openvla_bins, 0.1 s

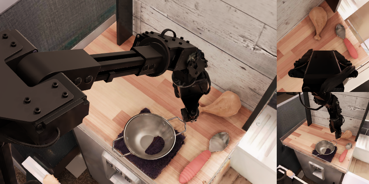R 85 22 620, 16 49 86, 20 84 -51, 43. Camera 619, 0 -52 -85

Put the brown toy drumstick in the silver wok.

133 127 130 128 131 129 211
